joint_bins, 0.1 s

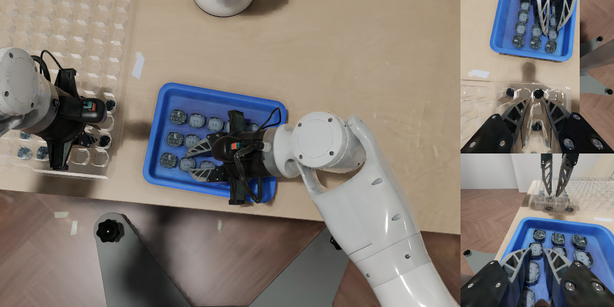R joints -56 -76 48 -61 -2 6 66, 432 68 16, -5 79 -61, 100 6 0, 25. L joints -2 -47 36 -71 -41 10 -52, 471 228 51, -1 -27 -96, -100 -1 1, 14. Camera 296 19 869, 18 -1 -98, 5 -100 2

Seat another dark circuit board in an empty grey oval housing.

128 128 128 128 128 128 128 63 135 111 127 159 130 107 116 46
